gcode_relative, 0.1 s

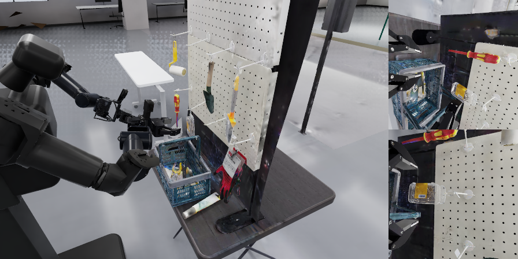R 531 97 309, 98 8 -18, 8 -100 0, 92. L 416 275 255, 83 -31 -46, -20 -94 27, 39. Camera 204 -820 889, 35 77 -53, 91 -42 0

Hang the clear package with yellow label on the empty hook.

M2
